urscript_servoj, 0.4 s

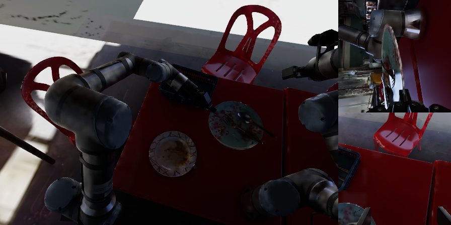R joints -72 -54 -113 -77 81 17, 378 -447 412, 46 -2 -89, -2 -100 1, 87. L joints -113 -119 -91 -105 20 -133, 356 -185 209, -59 -77 -24, 15 19 -97, 3. Camera -103 -2 997, 49 1 -87, 1 -100 0
servoj([-1.2591, -0.9471, -1.9680, -1.3408, 1.4143, 0.2890]) # right
rq_move(1) # right
servoj([-1.9729, -2.0835, -1.5899, -1.8384, 0.3444, -2.3169]) # left
rq_move(246) # left

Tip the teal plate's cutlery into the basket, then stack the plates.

servoj([-1.9120, -2.1060, -1.5814, -1.8408, 0.3541, -2.2961]) # left
rq_move(255) # left
